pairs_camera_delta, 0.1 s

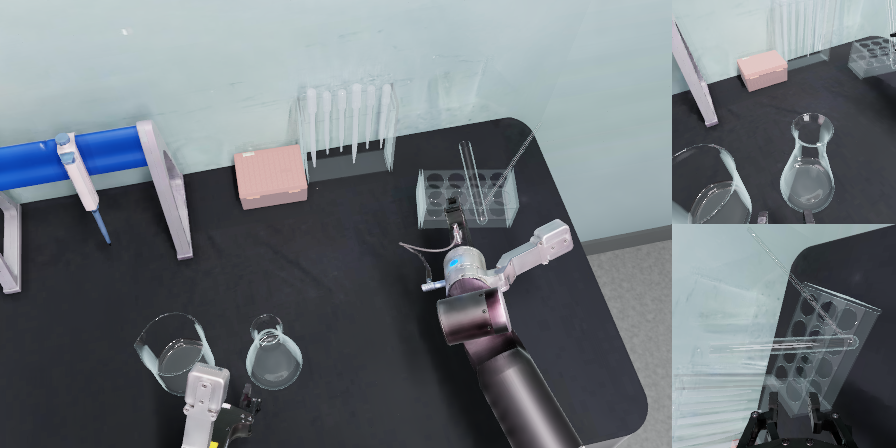R 188 -17 1138, 7 -52 85, 34 81 47, 29. L -145 231 1010, 13 -43 89, 98 20 -5, 35. Camera 1103, 0 -48 -88

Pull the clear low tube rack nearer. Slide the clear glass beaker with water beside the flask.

R: position x=+9 y=-8 z=-11 rotation rx=-1.1 ry=+3.1 rz=-5.0 grip=+1 | L: position x=+18 y=+16 z=+23 rotation rx=-0.7 ry=+0.5 rz=-1.4 grip=+1
